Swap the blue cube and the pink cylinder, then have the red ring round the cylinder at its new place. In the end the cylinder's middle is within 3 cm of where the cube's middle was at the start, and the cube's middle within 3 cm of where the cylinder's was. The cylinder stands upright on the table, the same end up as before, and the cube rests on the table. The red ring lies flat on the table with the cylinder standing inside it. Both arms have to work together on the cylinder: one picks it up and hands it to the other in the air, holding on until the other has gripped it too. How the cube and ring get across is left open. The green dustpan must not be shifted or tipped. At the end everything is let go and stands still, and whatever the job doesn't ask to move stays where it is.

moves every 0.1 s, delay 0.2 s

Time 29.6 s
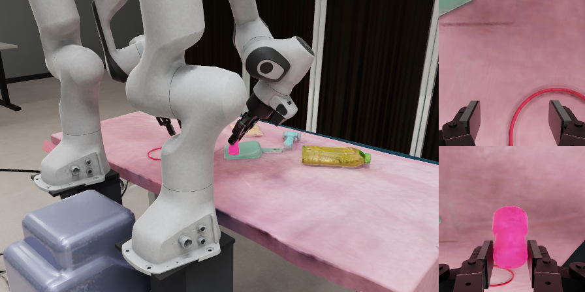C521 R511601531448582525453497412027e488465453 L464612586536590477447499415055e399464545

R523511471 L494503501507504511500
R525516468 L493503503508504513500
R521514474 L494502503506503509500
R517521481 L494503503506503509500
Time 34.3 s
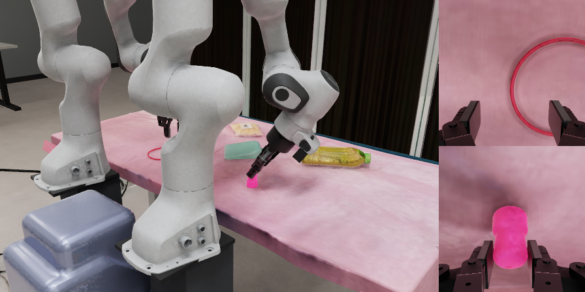C521 R523619515449582526454499411027e500468466 L459615589499600500439500421054e404465541

R500498500501500500525 L502499501500500500486
R500498499500500500512 L502499501
L502499501
L502499501
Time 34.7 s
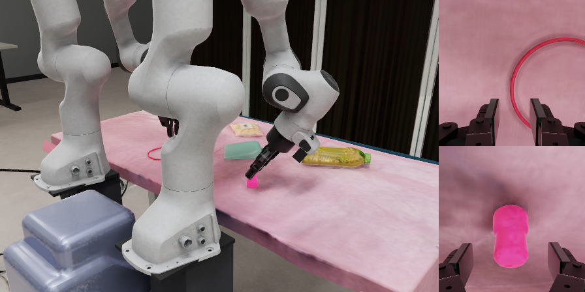C521 R523619515449582526454500411060e500468466 L459615589499600500439500421026e404465541

L502499501
hold
hold
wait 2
R506489496 L500504500
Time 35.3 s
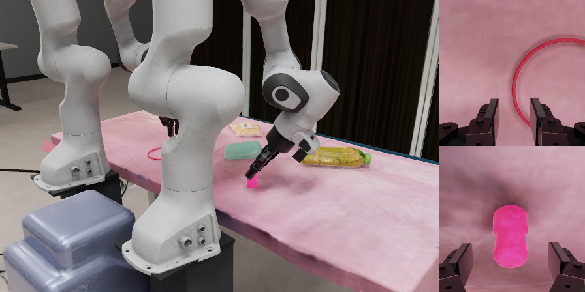C521 R523619515449582526454500411060e499468466 L460614589499600500439500421026e404465541

R512479493 L500508500
R521468489 L500512500
R526458486 L501515500
R527453486502502501500 L502517501
R528453484502502501500 L502518501
R528455482 L503518501
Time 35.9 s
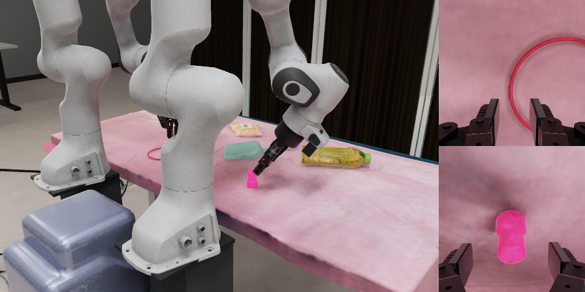C521 R529613512449582524456499410060e498467461 L459617589498600500439499421026e406465543

R527459481 L503517501
R519470485 L503513501
R516475487 L503511501
R514479487 L503510502
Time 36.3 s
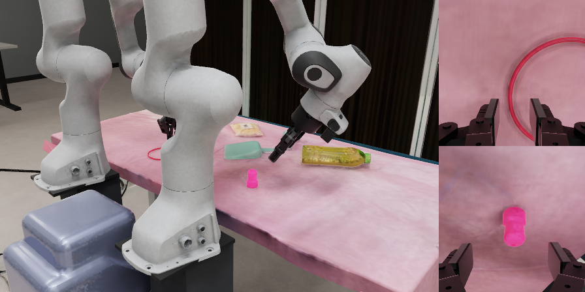C521 R539602508449582527455501411060e495465453 L459621589498600500439498421026e410466549

R513480487 L503508502
R513481487 L503508502
R511482488 L503507501
R507485490 L502505501
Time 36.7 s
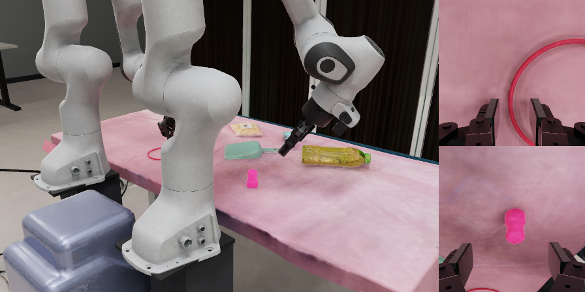C521 R544597505449582527455501411060e494465451 L459624589498600500439498421026e412467553

R504487491 L502504502
R503488492 L502504502
R503488492 L501504503
R504488491 L501504503
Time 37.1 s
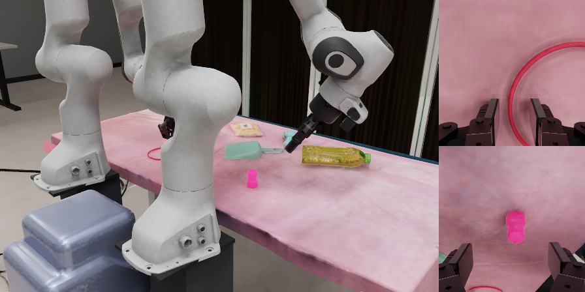C521 R547595503449582527454501411060e495465451 L459626588498600499439498421026e414467555

R504488490 L501504503
R503489491 L501504503
R501491492 L501503502
R499492493 L501502502
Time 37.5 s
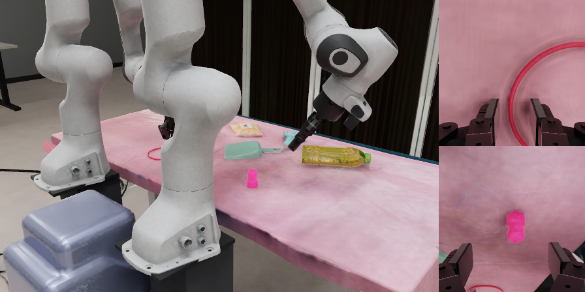C521 R549593503449582527454501411060e495465450 L459626589498600500439498421026e414468556

R498493494 L502501502
R497494494 L502500502
R497494494 L502500502
R497494494 L501500502
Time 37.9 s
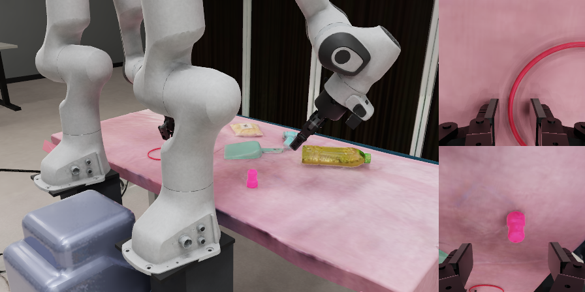C521 R550592502449582527454501411060e495465450 L459627589498600499439498421026e414468557

R497494494 L501501502
R497494494 L501501502
R498494496 L501501502
R498495498 L501501502
R498496499 L501501502
R498497499
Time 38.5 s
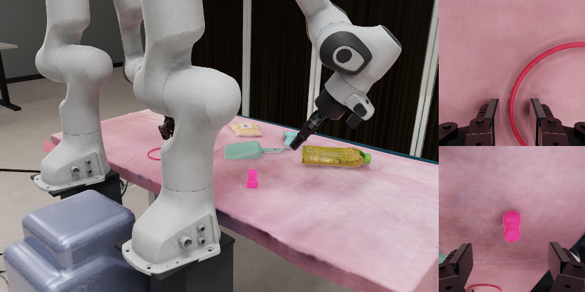C521 R550592501448582526454500411060e495465450 L460627589498600500439498421026e414468557

R498498499
R498499499
L500499498
L500499498
